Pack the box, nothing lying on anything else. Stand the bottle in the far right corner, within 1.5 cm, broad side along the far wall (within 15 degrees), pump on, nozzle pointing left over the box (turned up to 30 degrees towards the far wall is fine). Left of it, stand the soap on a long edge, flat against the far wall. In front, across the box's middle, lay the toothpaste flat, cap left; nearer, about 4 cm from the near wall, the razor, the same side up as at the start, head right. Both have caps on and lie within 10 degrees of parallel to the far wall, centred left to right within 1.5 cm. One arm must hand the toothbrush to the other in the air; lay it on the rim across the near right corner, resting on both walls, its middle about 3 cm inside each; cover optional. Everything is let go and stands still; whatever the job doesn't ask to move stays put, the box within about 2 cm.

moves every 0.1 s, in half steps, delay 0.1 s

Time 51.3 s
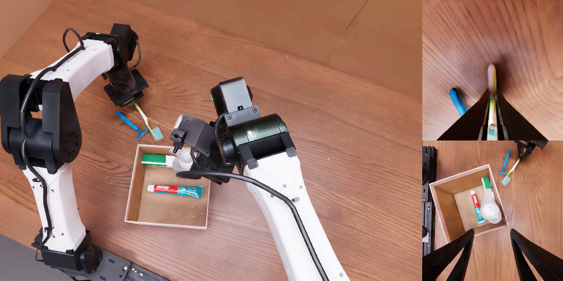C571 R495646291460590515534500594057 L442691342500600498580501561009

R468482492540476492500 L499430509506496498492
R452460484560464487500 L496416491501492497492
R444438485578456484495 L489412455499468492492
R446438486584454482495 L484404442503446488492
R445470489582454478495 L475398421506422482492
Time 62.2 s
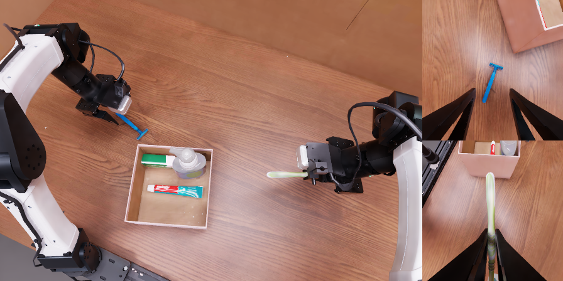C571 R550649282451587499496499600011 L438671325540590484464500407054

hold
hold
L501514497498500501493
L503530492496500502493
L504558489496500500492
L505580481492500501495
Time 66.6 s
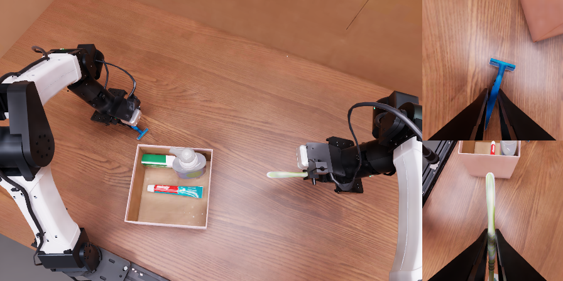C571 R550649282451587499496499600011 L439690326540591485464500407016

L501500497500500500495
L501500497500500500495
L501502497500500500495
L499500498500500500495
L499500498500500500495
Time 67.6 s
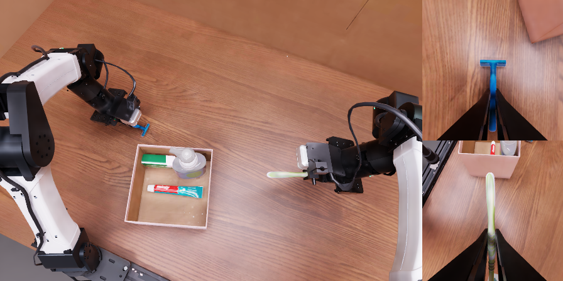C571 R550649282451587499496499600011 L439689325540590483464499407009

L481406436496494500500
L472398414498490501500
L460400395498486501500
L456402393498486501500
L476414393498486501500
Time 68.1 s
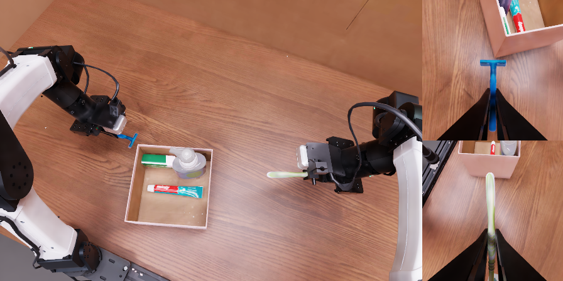C571 R550649282451587499496499600011 L435671309541589479469491405009

L497428397498488501500
L544448400496488502500
L579464410494484502500
L609472414492482501500
L622472419491476499500
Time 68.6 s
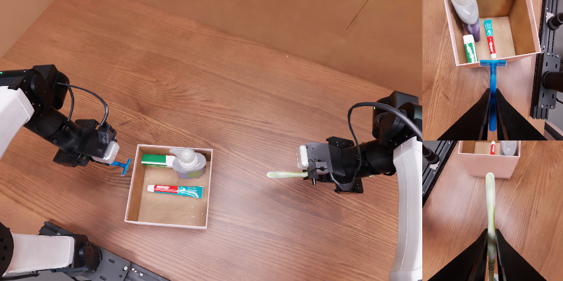C571 R550649282451587499496499600011 L441659288540589479475489404009

L625472420490472498500
L625472416488468497500
L614484421484466498500
L599496427480464498500
L565508453480466498500
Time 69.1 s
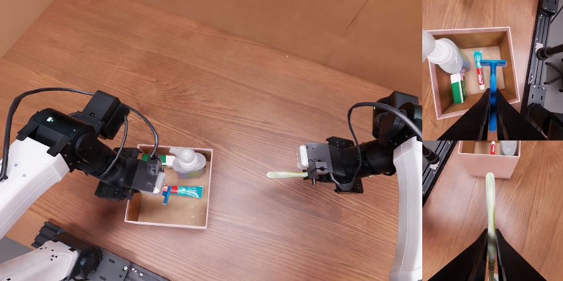C571 R550649282451587499496499600011 L465655272541589481480488403009

L537512473484470498500
L514506487490478498500
L509500490494488496500
L507494491496494495500
L508494492
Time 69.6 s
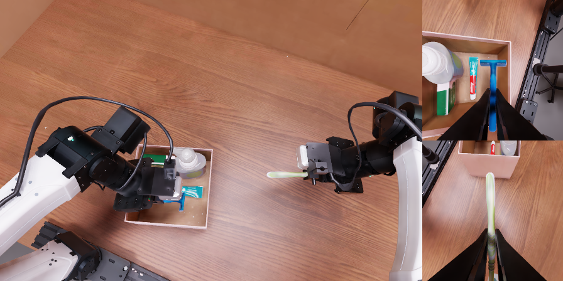C571 R550649282451587499496499600011 L471658268542588480494481402009

L508494492
L506494493
L506496493
L504496494
L503498497
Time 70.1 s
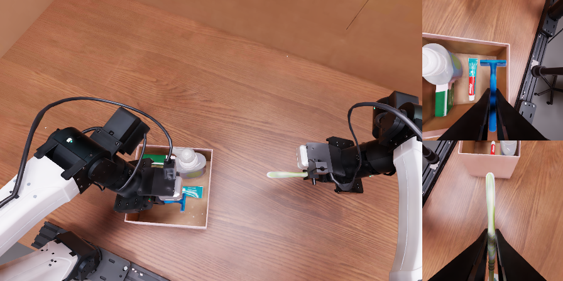C571 R550649282451587499496499600011 L472657267544587480495480402009

hold
hold
hold
L500522496499500503500
L501542491497500503500
L499570487495500504500
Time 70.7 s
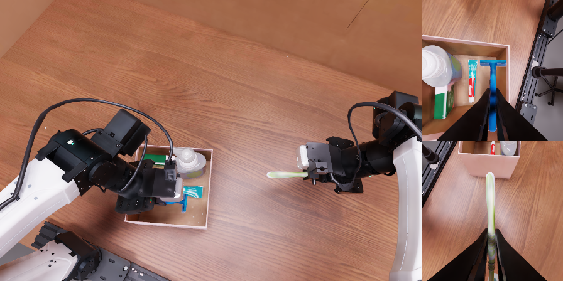C571 R550649282451587499496499600011 L473659267545587480494481402009

L500588489495500504500
L496598491493500505500
L494598492494500507500
L494588496495500504500
L497578499
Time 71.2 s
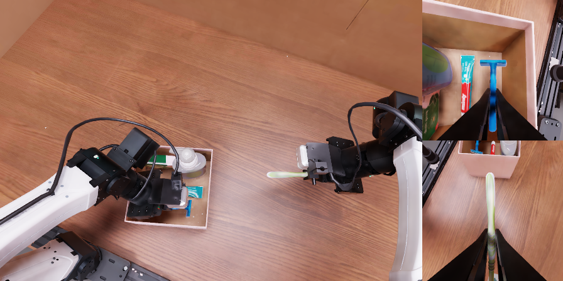C571 R550649282451587499496499600011 L474677266546587481493482402009

L496562500
L496546502497500503500
L499530503
L499522503
L496514502
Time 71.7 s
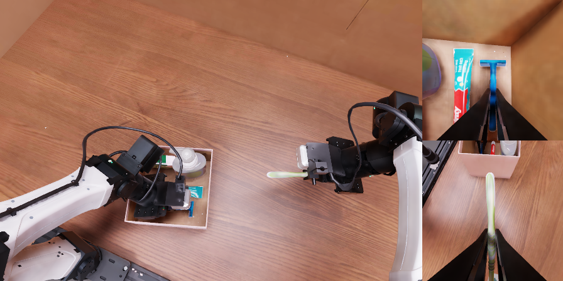C571 R550649282451587499496499600011 L474686267546587481493482402009

L496510500
L496508500
L496508500
L496508500
L496506500
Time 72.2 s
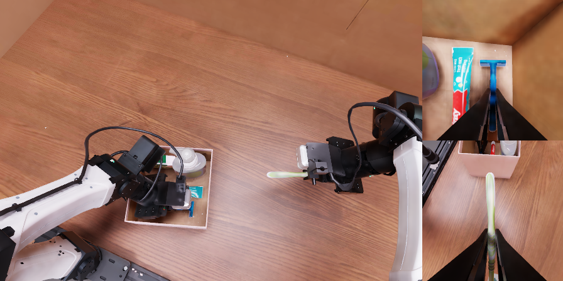C571 R550649282451587499496499600011 L474687267545587480493481402009

L496504502
hold
hold
hold
hold
L500500500503500501520
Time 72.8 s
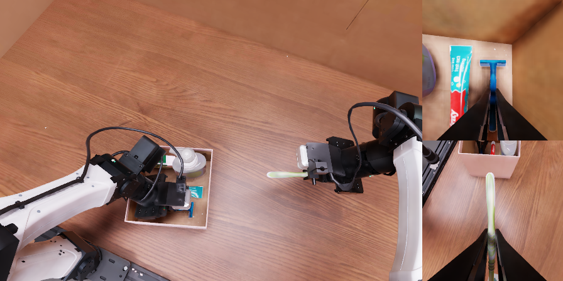C571 R550649282451587499496499600011 L474688267545587479493480402009

L500500500502500499520
L498500501503500501512
hold
hold
hold
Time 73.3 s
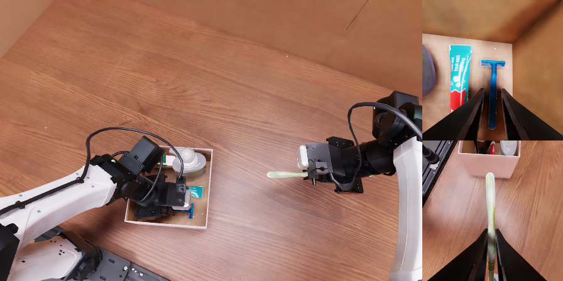C571 R550649282451587499496499600011 L474688267544587480494480402028

R494502496 L507478517505498496500
R488506492496498502490 L516458532510498493500
R449510476496486502490 L518418538512500493500
R410516462494474501490 L518384547513500490500
R369512454496460500490 L515354546515500489500
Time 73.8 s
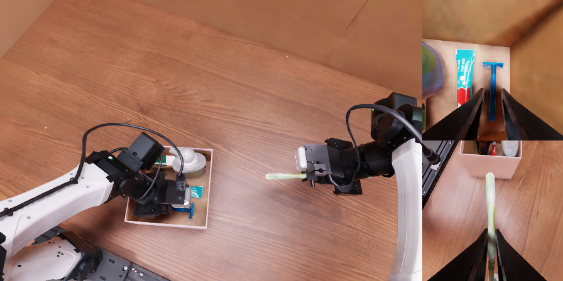C571 R547649280451587497494500600011 L474682268544587480494481402028

R350508453499454498490 L511340541515500489500
R348508454502454499490 L490352543511490491500
R350508453499456498490 L472372551510480493500
R350506455499458498490 L439410570507460495500
R349504458499458498490 L415434586505446496500
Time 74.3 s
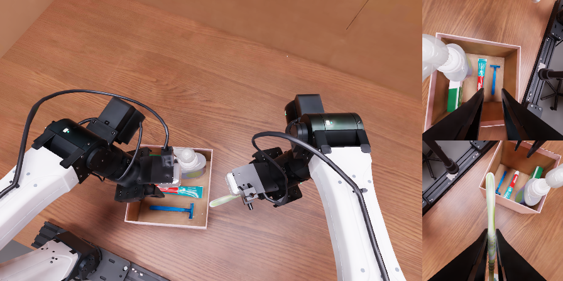C571 R516648272455588483461498592011 L470655275547587487503484401028

R363516461499460498490 L419462570499448498500
R375526467499460498490 L437480546496460500500
R420550476494468496490 L468490522497480499500
R457566486489474494490 L487490514499490498500
R484556494491484493490 L498488510
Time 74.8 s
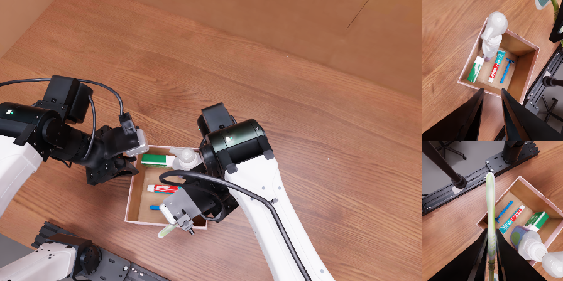C571 R491649263462588472436496577011 L457651285548587499531482407028

R496542500494490496490 L499488509
R496530502497494497490 L499490509
R496528500495496498490 L499488509
R497528499494498496490 L501490508
R497528499494498496490 L503492507
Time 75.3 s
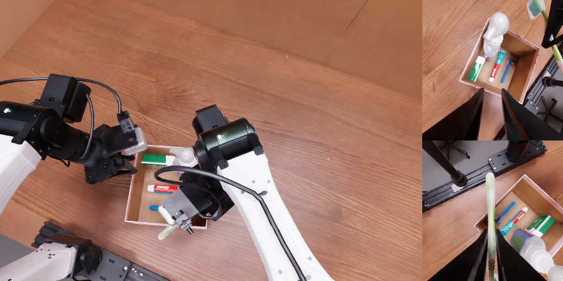C571 R490652264463588470433497574011 L456650285548587499532482407028

R497524497494498496490 L502496504
R498518496
R498510494
R498506496
R500504496
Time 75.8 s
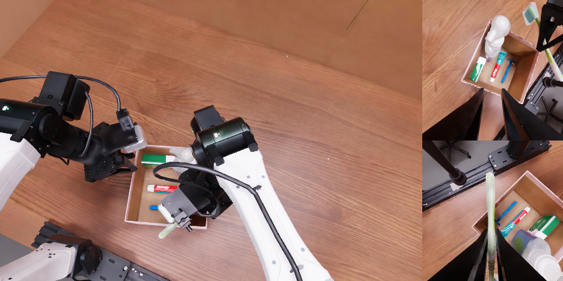C571 R490655264465588468433499574011 L456650286549587500532482407028

R501504497
hold
hold
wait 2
R499514494498500501490
R499528487496502500490
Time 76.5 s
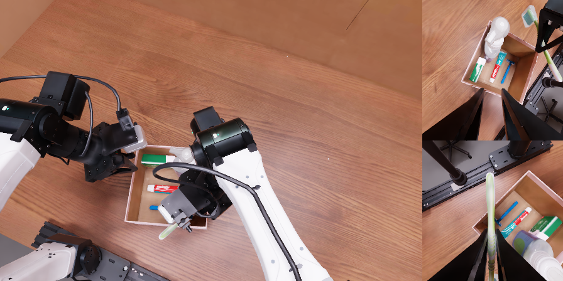C571 R490656264465588468433500574011 L456650286549587500532482407028

R496536486496504502490
R493534490497504503490
R493524494500504504490
R493512499500506504490
R492502501500506504490
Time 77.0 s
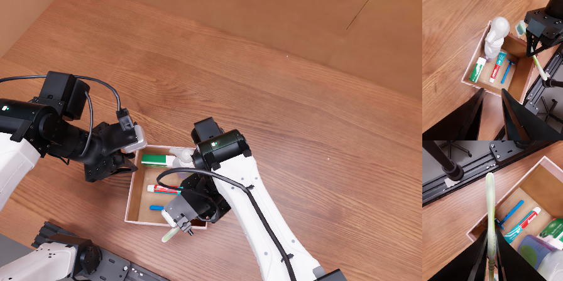C571 R490665263465588467432501573011 L456650286549587500532482407028

R492496501500506504490
R491494499500504504490
R493494499
R493494499
R493494499
R493494499
R493494499
R495494498
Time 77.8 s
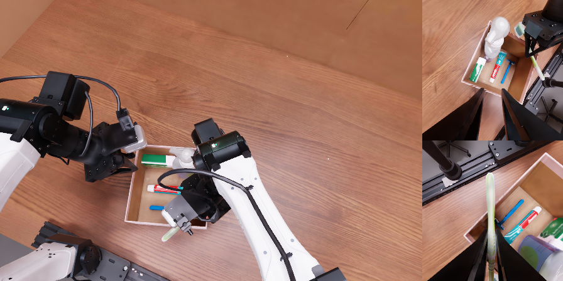C571 R489666263465588468433500574011 L456650286549587500532482407028

R497494497
R497494497
R498494496
R499494498
R499496498
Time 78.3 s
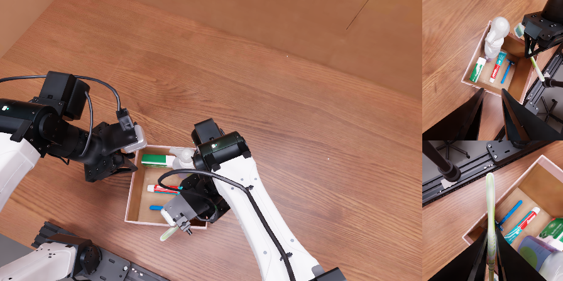C571 R489666263463587468434500575011 L456650286549587500532482407029

R500496500
R500496500
R500496500
R500496500
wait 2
R501496502
R501496502
R501496502500500500515
R501496502500500500515
R501496502500500500512
R501496502
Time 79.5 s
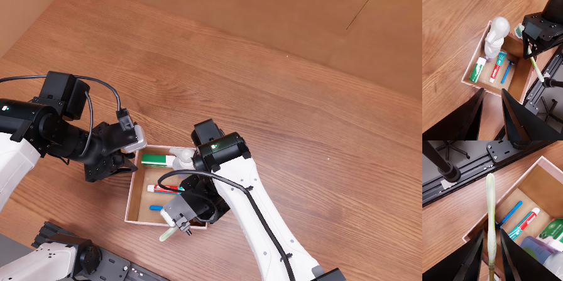C571 R489666263463587468434499575025 L456650286549587500532482407029

R501496502
R500496504
R496482517507500501500
R496468530511500504500
R501450537513500505500
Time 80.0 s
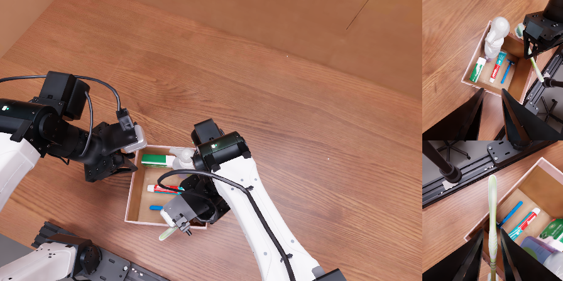C571 R488664263463587468434499575025 L456650286549587500532482407029

R510442535511500504500
R530440529505502502500
R549438529502506499500
R590460531499520498507
R619482534497532499507
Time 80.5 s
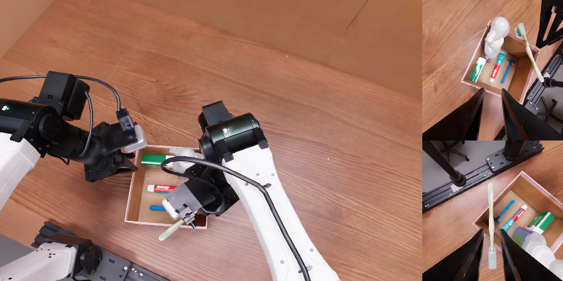C571 R493651266461587470436498577027 L456650286549587500532482407029

R644484543502540499508
R654476545504544498505
R654474545508544499507
R656474549508544499505
R656474549512544497506
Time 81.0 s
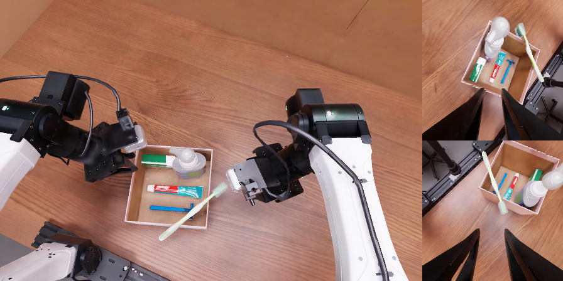C571 R522646275453587484465498594039 L456650286549587500532482407029

R655478547515544496500
R623502528507536497500
R593516514501528497500
R552520510497514499500
R527520506497506499500
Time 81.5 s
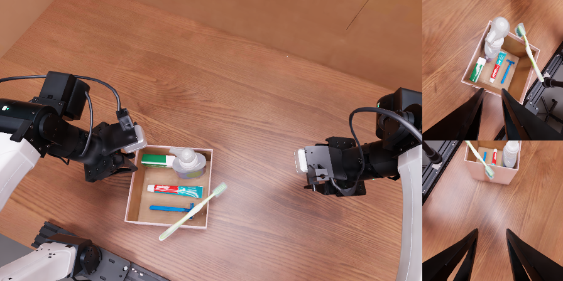C571 R548642281452588503492492599044 L456650286549587500532482407029

R514520507
R514520507
R513520505
R513520505
R511518504
R508518503493502499500
R505514502
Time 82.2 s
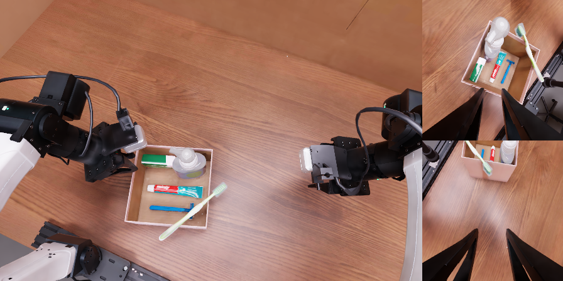C571 R549643281452588504493492599044 L456650286549587500532482407029

R504508500
hold
R503496501
R500496500
R501496502
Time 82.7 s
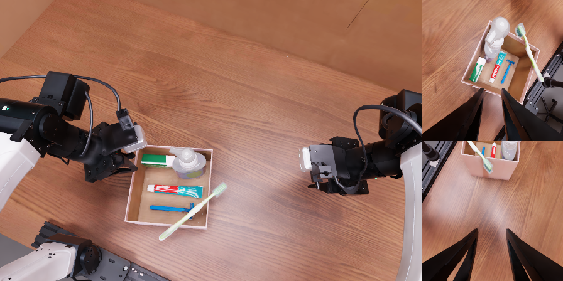C571 R550645281453588502493494600044 L456650286549587500532482407029

R501496502
R501496502
R501496502
hold
hold
hold
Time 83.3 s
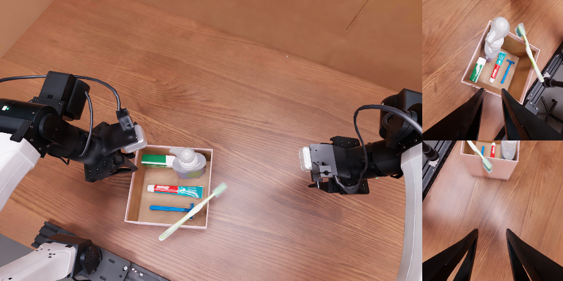C571 R550644282453588502494494600044 L456650286549587500532482407029

hold
R477500501500502500500
R452502501496506502500
R404498504494512501507
R359490502491516499507
R335474505494522501507
R336466507492530501500
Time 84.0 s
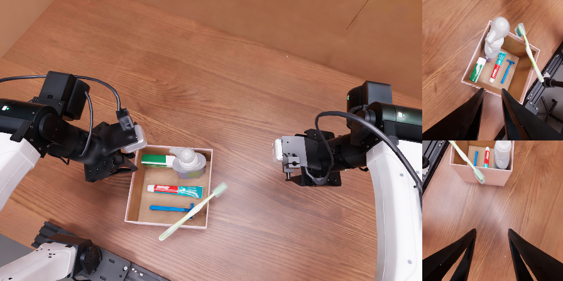C571 R536645286455589505497492600051 L456650286549587500532482407029

R342468507490534502506
R345472508487536501500
R359478512489536500500
R371494518489536500500
R411526512481532497500
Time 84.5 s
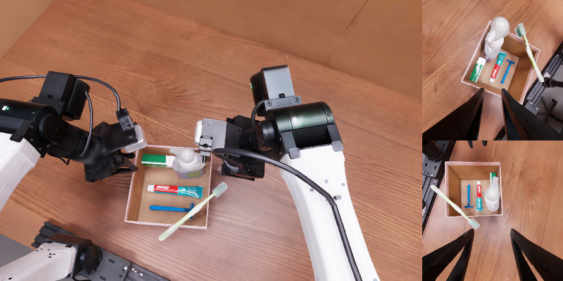C571 R503639290455589512510492599057 L456650286549587500532482407029

R442550503478528494500
R474540500485520496500
R488522498490512498500
R494516492492504497500
R493516490493500499500
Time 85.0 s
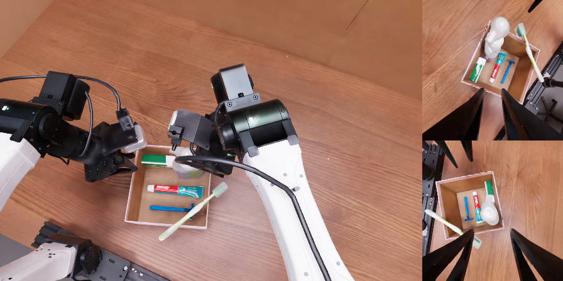C571 R494642292458590512524498597057 L456650286549587500532482407029

R493516490495500498500
R493516490495498498500
R493516490495498498500
R496514491495498498500
R499514492
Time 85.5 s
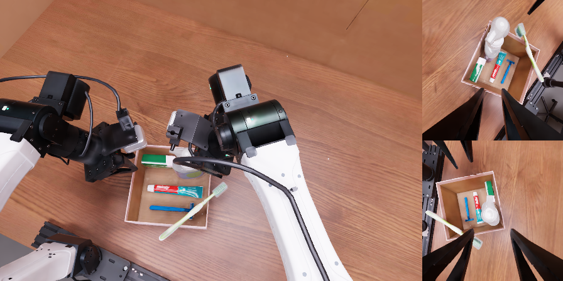C571 R493643292458590511524499597057 L456650286549587500532482407029

R500510496
R500506496
hold
hold
hold
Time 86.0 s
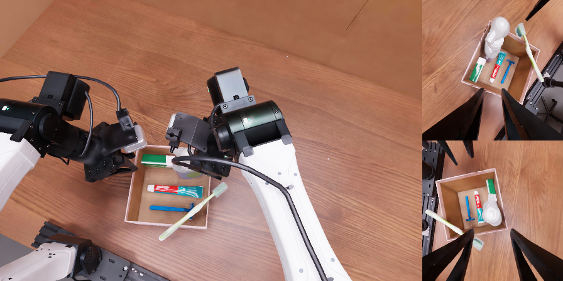C571 R493645291459591510524501597057 L456650286549587500532482407029

hold
R499518492497502499500
R496540486
R485554491500504500500
R476548499505504502500
R471532508510504502500
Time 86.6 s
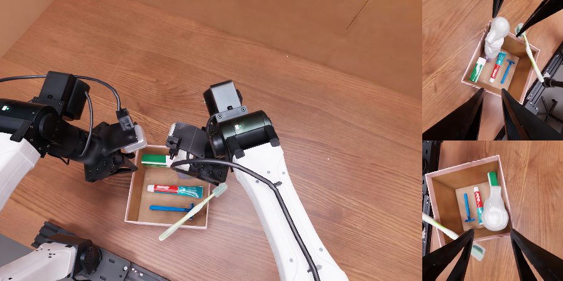C571 R491655290460591506524504597057 L456650286549587500532482407029

R471524513510504502500
R476516515508504503500
R482516514505504502500
R489514511
R492516508
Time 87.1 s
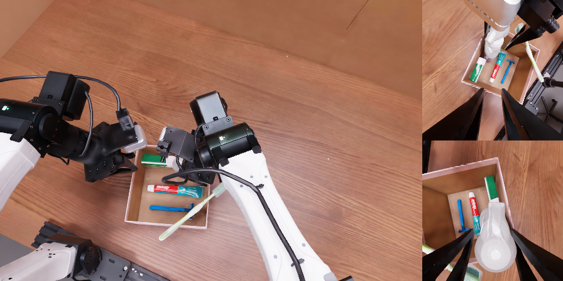C571 R486661291459590511525499597057 L456650286549587500532482407029

R494510507
R497504508
R499502507
R499500507
R499500507
R499500507
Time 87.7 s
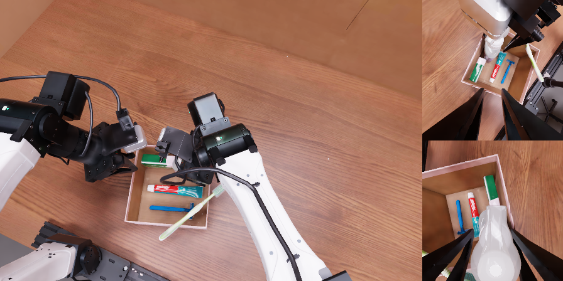C571 R485662292459591511526500597057 L456650286549587500532482407029

R500500504
hold
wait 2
R501500502500500500491
R501500502500500500491
R501500502501500502482
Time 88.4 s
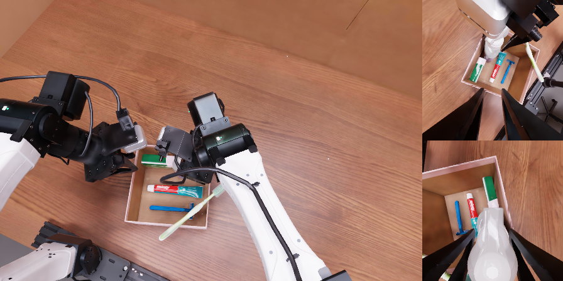C571 R485663292459590512526499597051 L456650286549587500532482407029

R501498502503500501482
R500498500500500500482
R502498499500500500482
R500498500500500500491
R502498499500500500491
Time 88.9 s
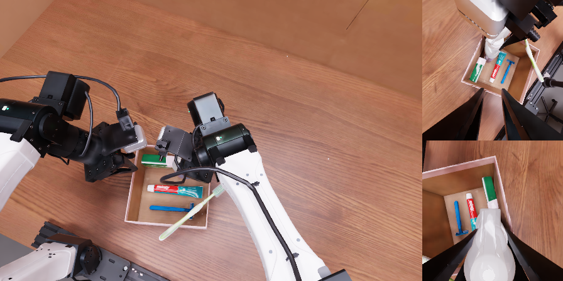C571 R485663293459590512526499596041 L456650286549587500532482407029

R500496500500500500491
R500494500
R504494498500504500490
R508494499500508500490
R513496499500514500490
R514496498500518500490
R513498499500516500490
